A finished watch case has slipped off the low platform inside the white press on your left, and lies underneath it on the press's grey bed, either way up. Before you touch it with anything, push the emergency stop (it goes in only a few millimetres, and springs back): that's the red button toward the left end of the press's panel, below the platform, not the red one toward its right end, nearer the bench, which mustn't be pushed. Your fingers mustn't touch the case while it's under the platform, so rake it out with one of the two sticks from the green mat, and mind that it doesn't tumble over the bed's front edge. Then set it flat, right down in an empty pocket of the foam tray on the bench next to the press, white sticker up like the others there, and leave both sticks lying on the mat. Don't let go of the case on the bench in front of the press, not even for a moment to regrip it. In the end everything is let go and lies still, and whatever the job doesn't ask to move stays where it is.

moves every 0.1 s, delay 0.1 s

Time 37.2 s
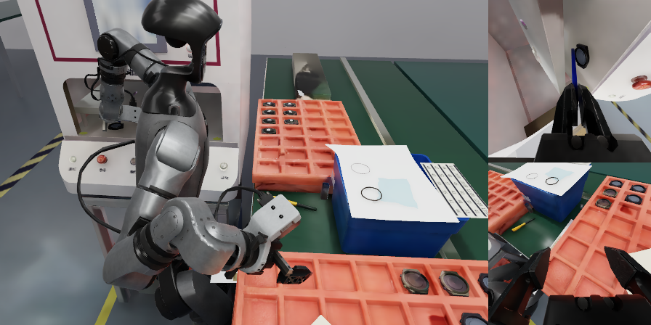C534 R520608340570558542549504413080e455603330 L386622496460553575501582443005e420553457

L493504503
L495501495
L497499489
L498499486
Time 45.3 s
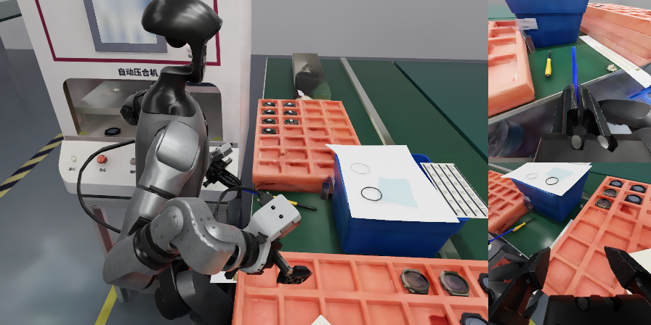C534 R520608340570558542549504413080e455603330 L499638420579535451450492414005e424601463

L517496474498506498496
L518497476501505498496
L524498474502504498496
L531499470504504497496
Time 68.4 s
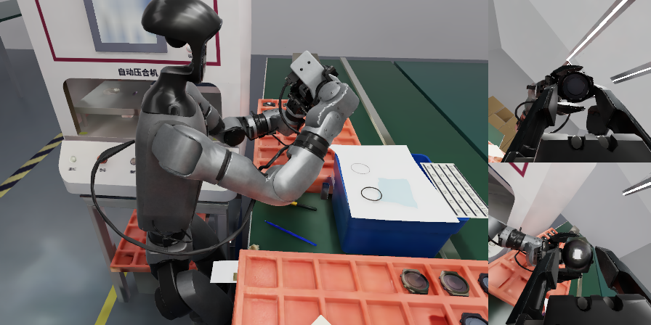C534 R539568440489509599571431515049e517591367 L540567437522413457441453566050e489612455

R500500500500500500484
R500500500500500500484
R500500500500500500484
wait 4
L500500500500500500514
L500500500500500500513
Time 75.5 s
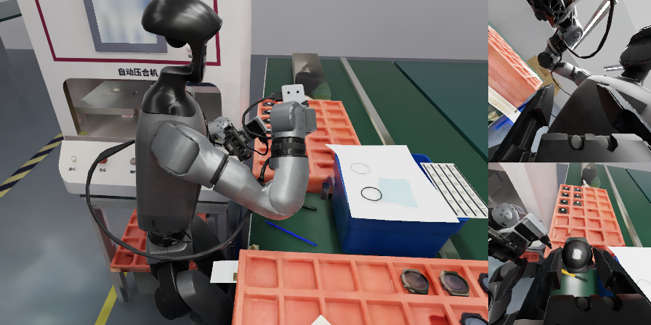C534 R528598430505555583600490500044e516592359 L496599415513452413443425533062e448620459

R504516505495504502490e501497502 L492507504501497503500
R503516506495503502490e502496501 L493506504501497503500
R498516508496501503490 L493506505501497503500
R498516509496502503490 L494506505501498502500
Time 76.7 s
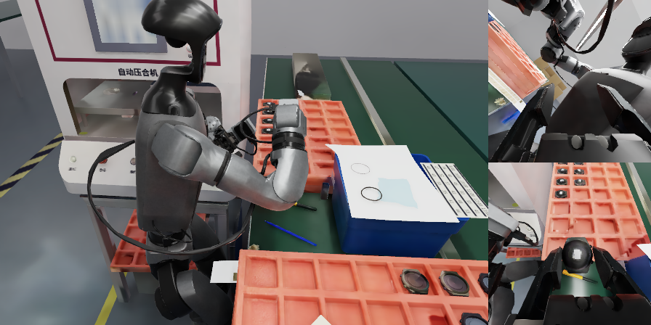C534 R526612438506566575600496496044e516593366 L490602418518456412442423526062e439617460

R495515507497502502490 L494505505501498503500
R496515507497502502490e500500506 L494505505501498503500
R497515506497502501490e501498504 L495505505501497503500e489490505
R495512506497501502490 L495505505500498503500e490490505
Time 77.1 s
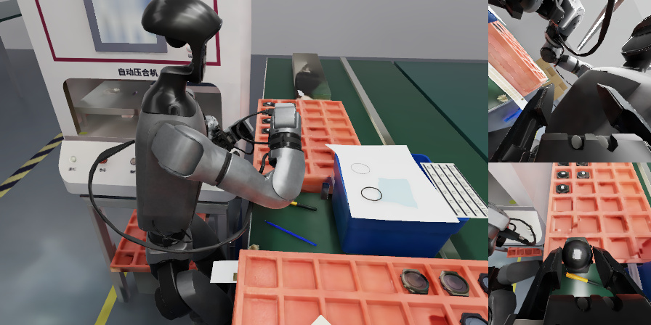C534 R524617440506569572600497495044e516595369 L489603419520458411442422524062e437615460

R494509507 L496503504499498502500
R494508506 L496503504498498503500
R495508505499501501490 L496503504499498503500
R495508504 L496504504500498503500
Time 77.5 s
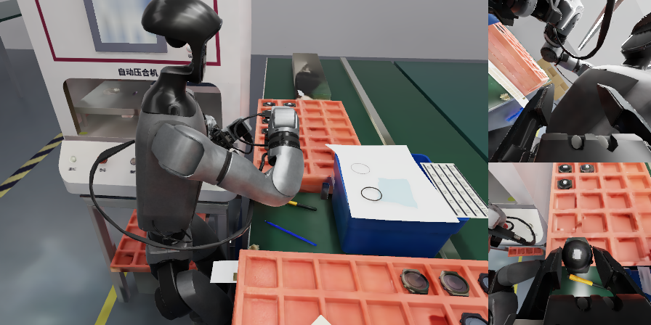C534 R522620443505571571600498495044e516595371 L488604420520458411442422524062e436613462

R497508504498501501490e500498503 L497504505501498503500
R496508503e501497501 L497505504501498503500
R495507504 L497505504500498503500
R496505504 L497505504500498503500e494492504
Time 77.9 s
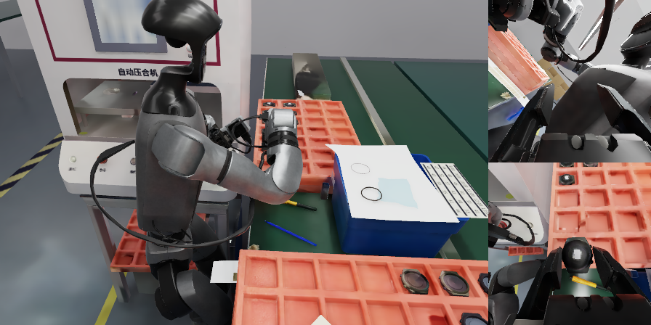C534 R520623444505572569600499494044e515595372 L487604421521459411442422523062e435612462

R497504503 L498504504500498503500e494492505
R497504503500501501490 L497503503499498504500
R497504503 L498502502499498504500
R498505503499501502490 L498503503499498504500
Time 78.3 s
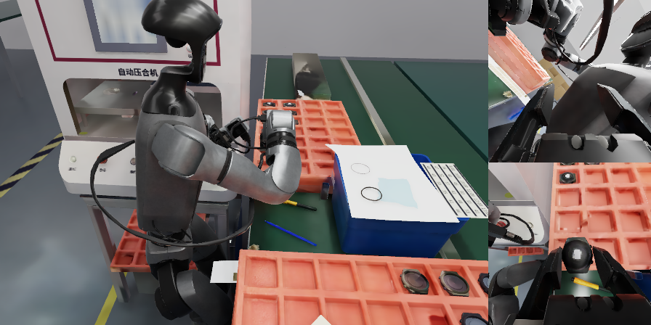C534 R520624445505572569600498494044e515595373 L487605422521460411442422521062e434611463

R497505502 L498503503499499503500
R497505502 L497503503499498503500
R497504502 L497503503500498503500
R496505503e501498501 L497504503500498503500
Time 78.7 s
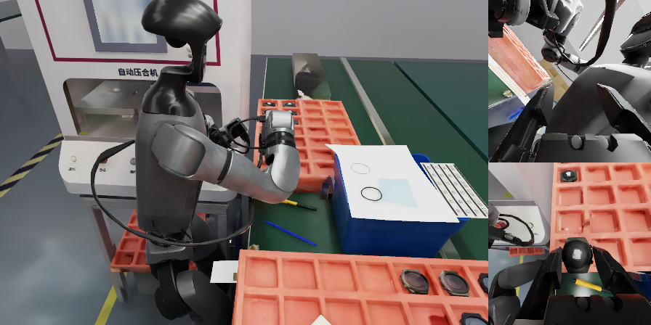C534 R519625446504573568600500494044e515596374 L486605422522459411442421522062e434610464

R497505503e501498501 L497503503
R496504503499500501490 L497504503500499503500e495491505
R498503502 L497504503501499503500e495491505
R499502501 L498503502499498503500
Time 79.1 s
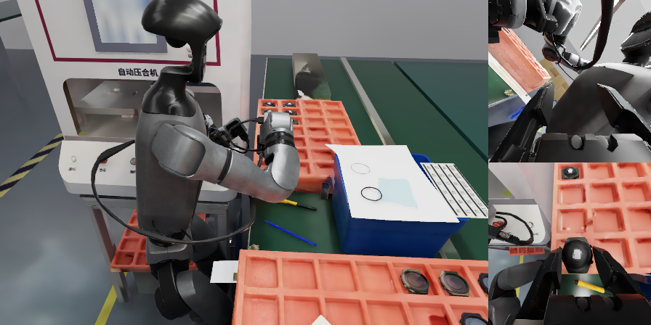C534 R518627447504574568600500494044e515595374 L486605423522461411442421521062e433610464

R499501501 L499502502498498503500
L499502502499498503500
L498502502499499504500
L499501501
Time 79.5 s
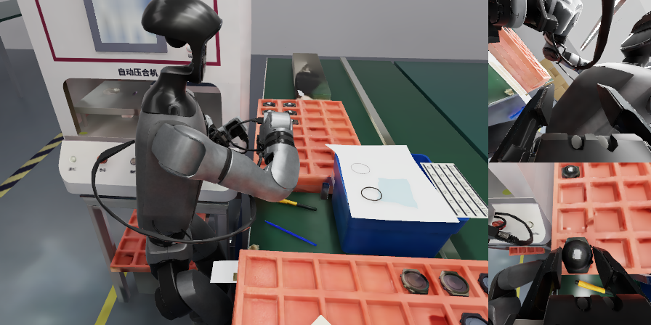C534 R517627447504574567600500494044e515595375 L486605423523460411442421521062e433609465

hold
hold
hold
hold
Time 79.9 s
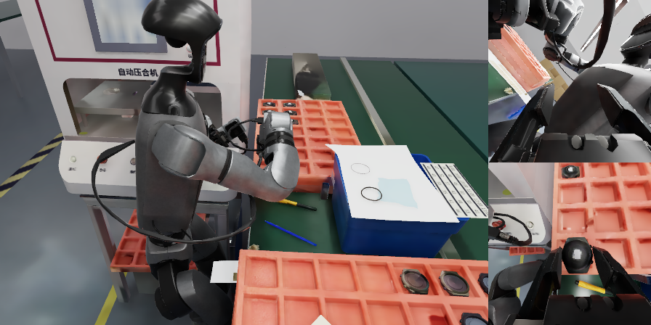C534 R517627447504574567600500494044e515595375 L486605423524460411444420521062e432608465

hold
R499502500
R498503501
R498505501
R498505501
R499505500
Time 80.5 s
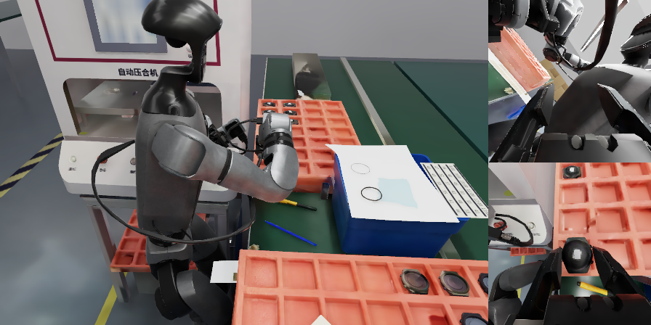C534 R517628447504574568600501494044e514596375 L486605423524460411444420521062e432608465

R499505500
R499505500
R498506501
R498506501
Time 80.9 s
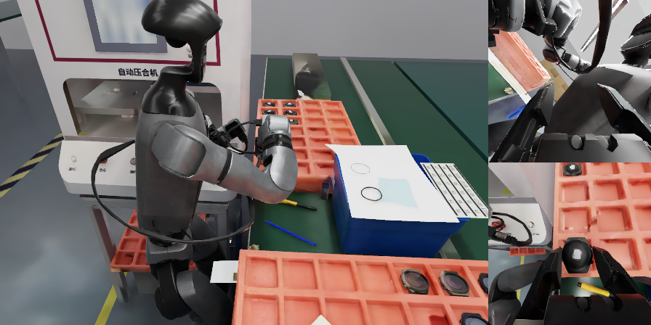C534 R516629447504574568600501494044e514597375 L486605423524460411444420521062e432608465

R499505500500500500490
R499505500
R499505500
R499506500
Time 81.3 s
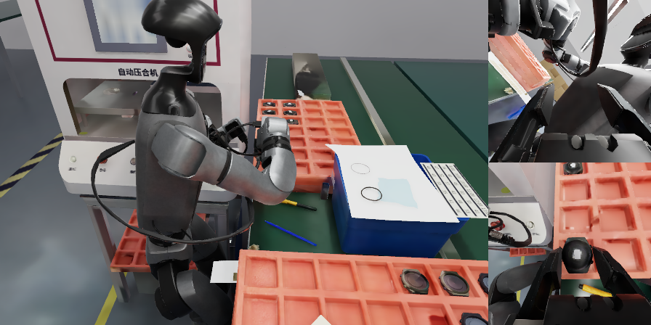C534 R516631448504573568600501493044e514598375 L486605423524460411444420521062e432608465

R498506500
R498505500
R499505500
R499506500
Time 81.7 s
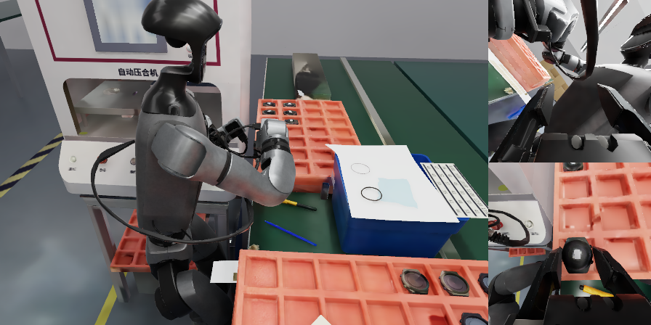C534 R516632448504573568600501493044e513598375 L486605423524460411444420521062e432608465

R499507500
R499507499
R499505499
R499505499
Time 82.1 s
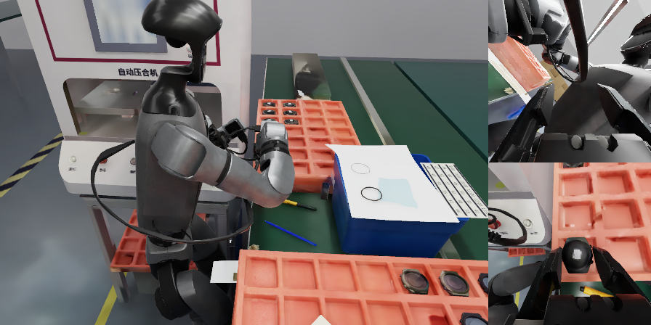C534 R515634448504573568600501493044e513599375 L486605423524460411444420521062e432608465

R500505499
R500505500
R500506499
R500506499
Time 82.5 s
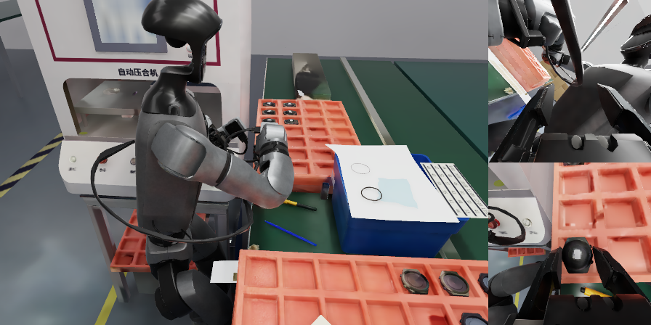C534 R515635448504573568600501493044e513600375 L486605423524460411444420521062e432608465

R499506499
R500507499
R500507499
R500507499
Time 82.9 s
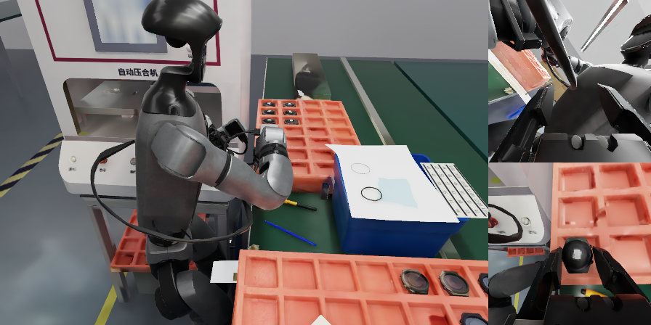C534 R515637448504573568600501493044e512600374 L486605423524460411444420521062e432608465

R500506499
R499507499
R498508498
R500500500500500500490
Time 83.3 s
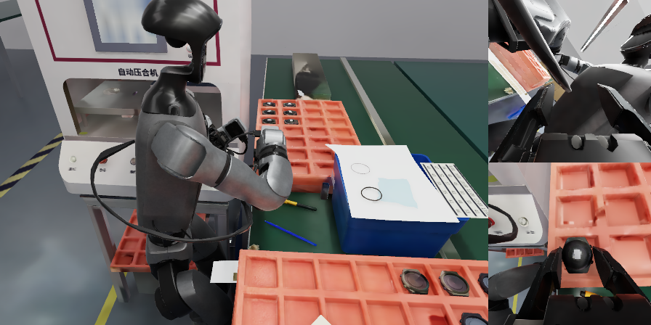C534 R516638448505573568600500492044e512601374 L486605423524460411444420521062e432608465

R500500500
hold
hold
R500500500500500500514
R500500500500500500508
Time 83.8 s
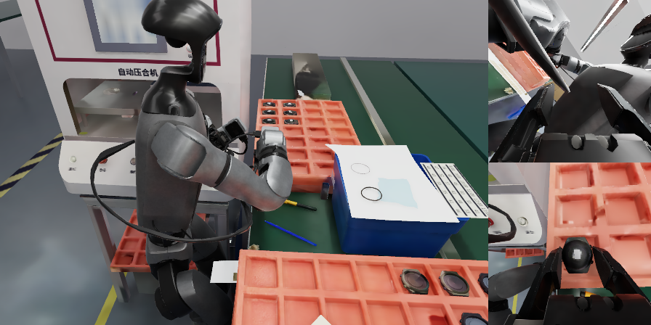C534 R516638448505573568600500492044e512601374 L486605423524460411444420521062e432608465

R500498499500500500506
R500497499500500500506
R500494500500500500506
R499492500500500500506
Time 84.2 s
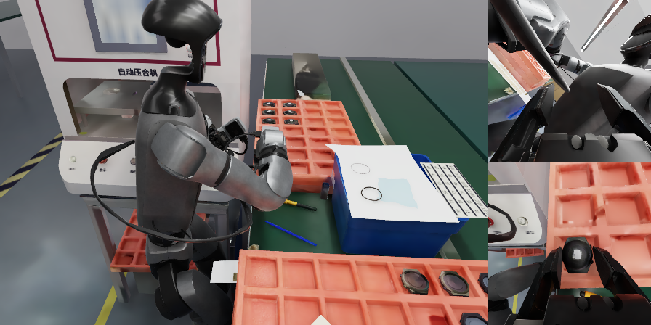C534 R516638448505573568600500492045e512600374 L486605423524460411444420521062e432608465

R499485500500500500506
R499479501501500499506
R499471496501499499505
R497467490
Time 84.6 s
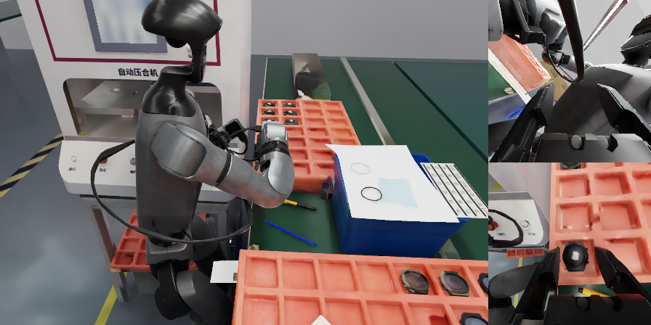C534 R517633448506573568600500492051e513599375 L486605423524460411444420521062e432608465

R497476492
R498489495
R500497498
hold
